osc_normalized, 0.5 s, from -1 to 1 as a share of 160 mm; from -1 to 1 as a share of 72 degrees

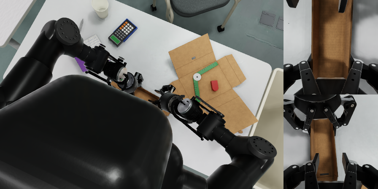R 250 -37 69, 9 53 -85, 99 -14 2, 49. L 239 41 10, -2 -30 -96, -100 4 1, 63. Camera 89 -55 1047, 15 7 -99, 44 -90 0

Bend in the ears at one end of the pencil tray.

[0.000, 0.000, 0.000, 0.000, 0.000, 0.000, -0.14, 0.002, 0.000, 0.014, 0.000, 0.004, 0.000, -0.10]
